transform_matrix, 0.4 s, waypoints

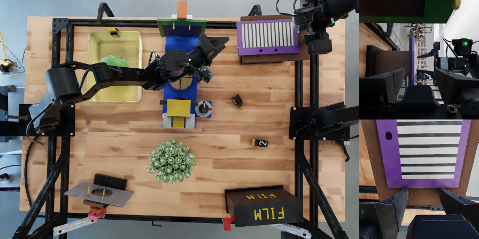R 280 -372 133, 0 1 -100, 100 6 0, 48. L 244 -127 136, 50 -87 -1, 1 0 100, 48. Camera -14 -5 737, 3 2 -100, 2 -100 -2
right matrix: -0.057 0.998 -0.002 0.280 0.998 0.057 0.015 -0.372 0.015 -0.001 -1.000 0.133; gripper: 0.048
left matrix: 0.865 0.014 0.501 0.244 0.501 -0.004 -0.865 -0.127 -0.011 1.000 -0.010 0.136; gripper: 0.048

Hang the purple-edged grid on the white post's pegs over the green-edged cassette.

right matrix: -0.055 0.998 -0.004 0.278 0.998 0.055 0.015 -0.347 0.015 -0.003 -1.000 0.136
left matrix: 0.865 0.014 0.501 0.244 0.501 -0.003 -0.865 -0.128 -0.011 1.000 -0.010 0.136
